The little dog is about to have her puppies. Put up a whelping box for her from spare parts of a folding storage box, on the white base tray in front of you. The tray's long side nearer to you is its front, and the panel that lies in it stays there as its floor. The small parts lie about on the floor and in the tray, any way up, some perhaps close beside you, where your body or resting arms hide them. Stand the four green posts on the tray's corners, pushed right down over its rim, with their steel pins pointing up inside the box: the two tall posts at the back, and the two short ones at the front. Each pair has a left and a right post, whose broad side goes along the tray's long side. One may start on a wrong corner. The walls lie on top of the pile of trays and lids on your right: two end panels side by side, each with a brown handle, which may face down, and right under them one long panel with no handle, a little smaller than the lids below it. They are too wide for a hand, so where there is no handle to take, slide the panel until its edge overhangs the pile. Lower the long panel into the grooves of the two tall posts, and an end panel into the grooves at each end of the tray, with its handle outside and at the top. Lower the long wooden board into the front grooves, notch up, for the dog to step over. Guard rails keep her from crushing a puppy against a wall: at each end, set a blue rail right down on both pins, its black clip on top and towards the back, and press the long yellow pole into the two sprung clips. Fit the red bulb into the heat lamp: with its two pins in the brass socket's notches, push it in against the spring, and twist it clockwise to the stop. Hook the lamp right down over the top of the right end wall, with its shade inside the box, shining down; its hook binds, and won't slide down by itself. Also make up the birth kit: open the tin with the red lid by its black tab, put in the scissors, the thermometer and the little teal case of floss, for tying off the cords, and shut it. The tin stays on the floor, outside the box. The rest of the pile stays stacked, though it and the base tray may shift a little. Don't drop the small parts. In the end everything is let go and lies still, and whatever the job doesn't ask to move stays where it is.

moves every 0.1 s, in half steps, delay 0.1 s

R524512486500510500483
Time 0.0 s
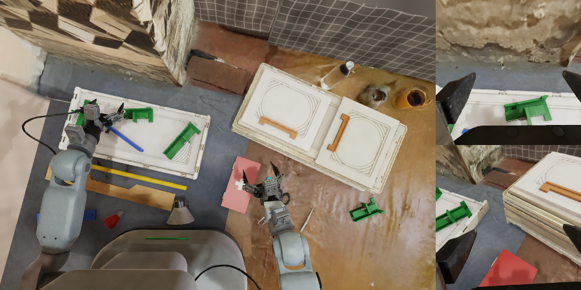C584 R533723258476556580596502527102e558635119 L398723317510556582599503487102e378682165

R549524472500520500483
R562532463500522500488
R563530465502522499500
R566532466499524498500
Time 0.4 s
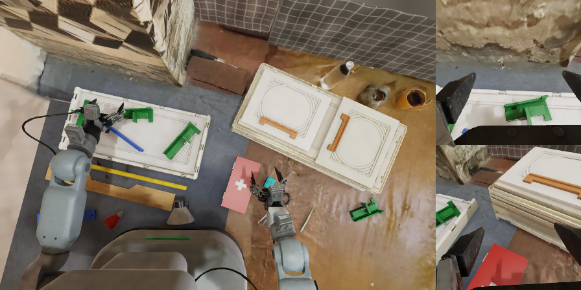C584 R541726253486555583599502516085e553635115 L398723317510556582599503487102e378682165

R562532463499524498500
R563528465502524499500
R564532462500524500500
R564532462499522498500
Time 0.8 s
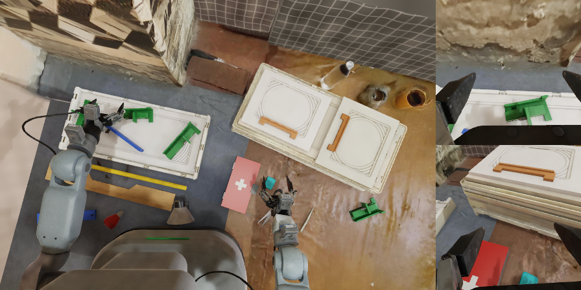C584 R553732247500554584600501499085e546636112 L398723317510556582599503487102e378682165

R563530465499522498500
R563530465500524500500
R563528468502524499500
R563530465502524499500
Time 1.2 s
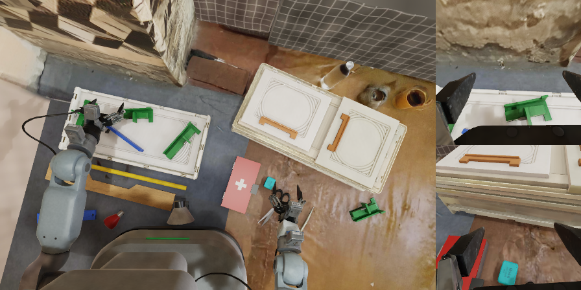C584 R565738240514554583599501483085e541638110 L398723317510556582599503487102e378682165

R563530465500524500500
R563530465500522500500
R564526467502522499500
R565528464501524497500
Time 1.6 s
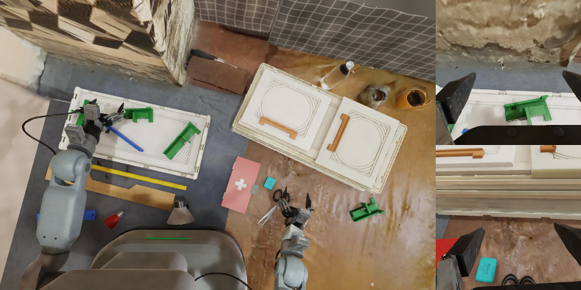C584 R578744233527553580595501468085e536642110 L398723317510556582599503487102e378682165

R562530463500524500500e497514507
R560530464500524500500e504512509
R559530466499522498500
R555530468502522499500
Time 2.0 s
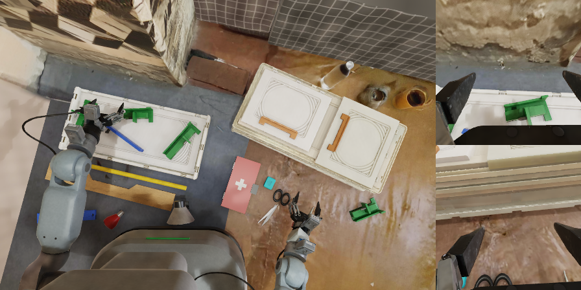C584 R590749226540553575588501452085e534645111 L398723317510556582599503487102e378682165

R560530464502522499500
R564530462500524500500e506518516
R562528463500524500500e511516517
R557530467499520498500
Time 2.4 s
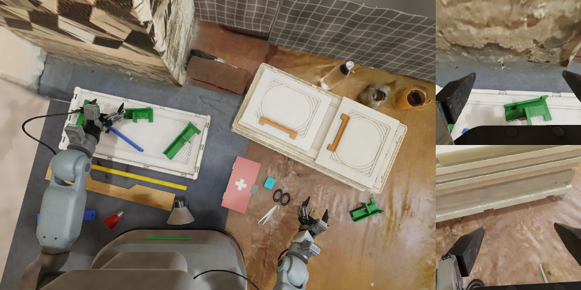C584 R603755219552552567579501438085e533650114 L398723317510556582599503487102e378682165

R556532465500522500500
R560528464502524499500
R562528463502524499500
R562530463502524499500e512522525
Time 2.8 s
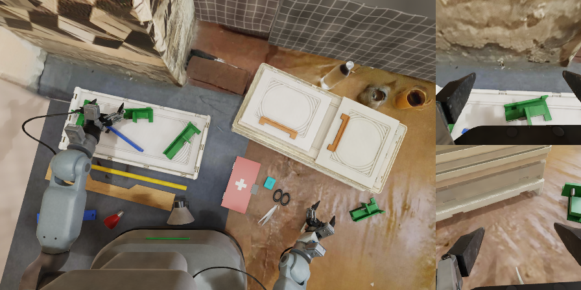C584 R614761213562551559568501427085e533654118 L398723317510556582599503487102e378682165

R561528462499522498500e516520528
R558530464499520498500
R560530464500522500500
R559526466500522500500
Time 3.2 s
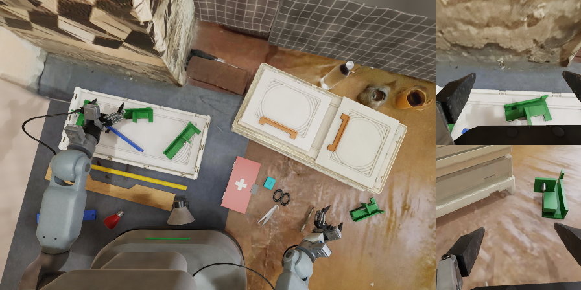C584 R626767206571551549556501417085e534659123 L398723317510556582599503487102e378682165

R538516477500514500500
R531512482502512499500
R531512482502512499500
R529512483499510498500e515508519
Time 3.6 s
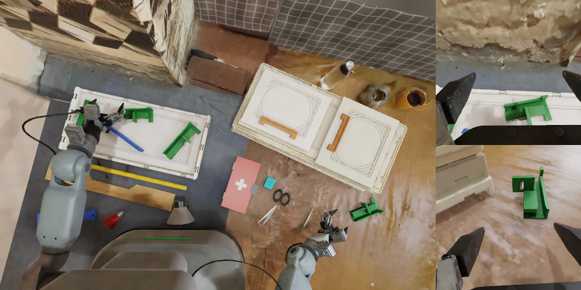C584 R633770201576551541547502412085e535663128 L398723317510556582599503487102e378682165

R526510485499508498500e517504515
R519510489500506500500
R513510491500506500500
R513506494
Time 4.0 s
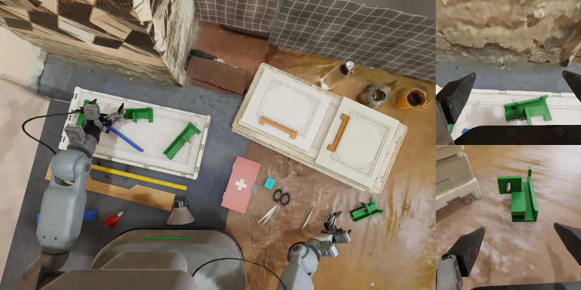C584 R638772198578550537542501409085e537664131 L398723317510556582599503487102e378682165

R514504493500506500500
R516504492500506500500
R514504493
R511502495
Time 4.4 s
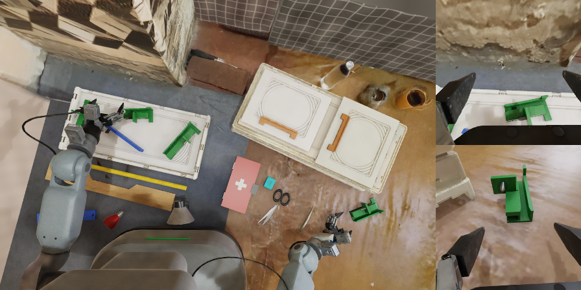C584 R640774197579550534539501408085e537666133 L398723317510556582599503487102e378682165

R505498497
R503498501
R504498502
R503498501
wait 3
R524514511500502500500
R543526517
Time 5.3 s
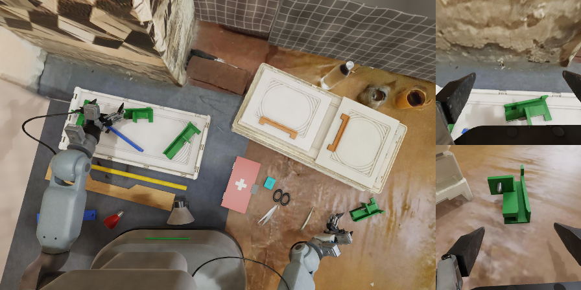C584 R642774197580550534538501408085e538666134 L398723317510556582599503487102e378682165

R540522517
R531522506
R525524505
R522520507
